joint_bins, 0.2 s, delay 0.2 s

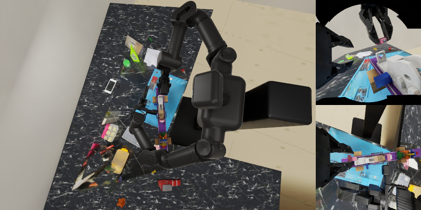R joints 85 -124 -68 -140 -53 57 22, 276 -103 135, -6 28 -96, 99 15 -2, 33. L joints 128 153 102 -71 -69 -37 22, 405 -116 114, 0 -96 -28, 24 27 -93, 54. Camera 245 211 1259, 4 -19 -98, -98 -21 0

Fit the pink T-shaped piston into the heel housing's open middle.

128 119 129 134 133 124 134 61 128 128 128 128 128 128 128 127
